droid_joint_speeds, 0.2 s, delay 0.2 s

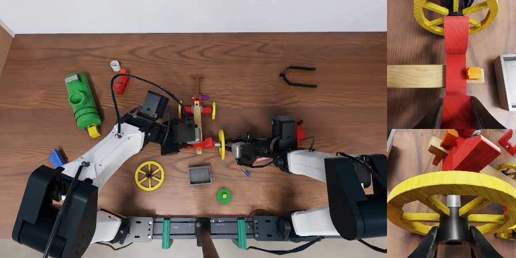R joints 6 96 24 16 -58 -85, 260 -86 64, 23 87 -44, 86 3 51, 22. L joints -20 92 50 -30 37 61, 258 46 98, 2 -64 -77, -100 -4 1, 20. Camera 56 27 794, 34 0 -94, 0 -100 0

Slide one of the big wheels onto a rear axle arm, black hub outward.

[0.06, 0.02, -0.02, 0.11, 0.04, 0.10, 0.93, 0.00, 0.00, 0.00, 0.00, 0.00, 0.00, 0.95]
